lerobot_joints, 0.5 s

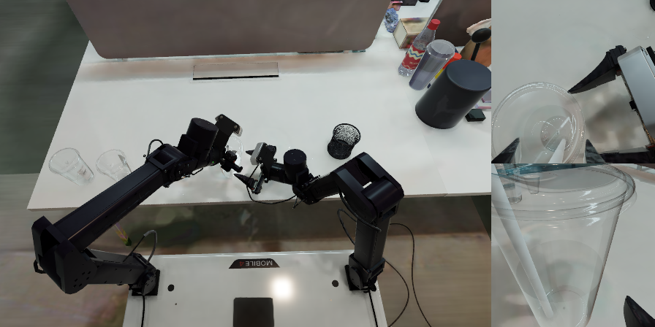R joints 31 110 40 57 -33 -8, 339 17 80, 40 89 -21, 91 -42 -2, 87. L joints -38 81 68 -30 -3 5, 326 58 196, 59 -41 -70, -63 -77 -8, 44. Camera -101 2 866, 49 1 -87, -2 -100 -2
{"right_j1.pos": 31.1, "right_j2.pos": 110.4, "right_j3.pos": 39.6, "right_j4.pos": 56.9, "right_j5.pos": -32.9, "right_j6.pos": -8.2, "right_grip.pos": 99, "left_j1.pos": -38.3, "left_j2.pos": 80.7, "left_j3.pos": 67.6, "left_j4.pos": -30.0, "left_j5.pos": -2.7, "left_j6.pos": 4.8, "left_grip.pos": 50}

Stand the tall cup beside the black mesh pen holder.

{"right_j1.pos": 35.7, "right_j2.pos": 118.6, "right_j3.pos": 50.1, "right_j4.pos": 56.7, "right_j5.pos": -28.8, "right_j6.pos": -6.2, "right_grip.pos": 96, "left_j1.pos": -39.1, "left_j2.pos": 70.7, "left_j3.pos": 71.2, "left_j4.pos": -43.8, "left_j5.pos": -3.3, "left_j6.pos": 4.2, "left_grip.pos": 50}
